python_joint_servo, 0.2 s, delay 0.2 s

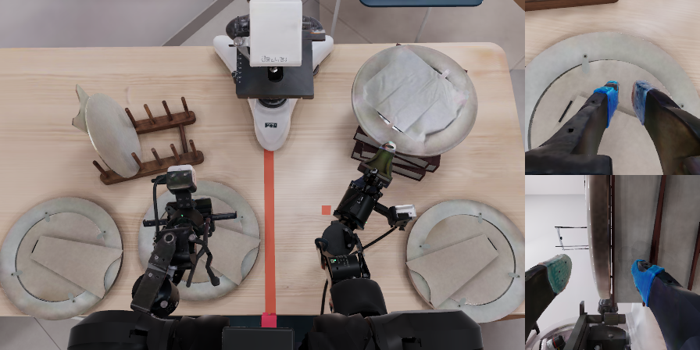R joints 9 -3 -2 45 85 38 37, 364 -222 121, 86 -52 0, 0 0 -100, 51. L joints 7 -17 18 99 -21 23 45, 285 132 75, 59 -4 -80, 6 -99 10, 11. Camera 7 3 998, 34 1 -94, -2 -100 -1
right.servo_j([0.156, -0.053, -0.027, 0.785, 1.491, 0.666, 0.646])
right.gripper.move(0.051)
left.servo_j([0.127, -0.299, 0.319, 1.719, -0.374, 0.398, 0.788])
left.gripper.move(0.011)

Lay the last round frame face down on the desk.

right.servo_j([0.207, -0.050, 0.002, 0.723, 1.487, 0.683, 0.625])
right.gripper.move(0.009)
left.servo_j([0.287, -0.340, 0.085, 1.746, -0.530, 0.233, 0.513])
left.gripper.move(0.020)
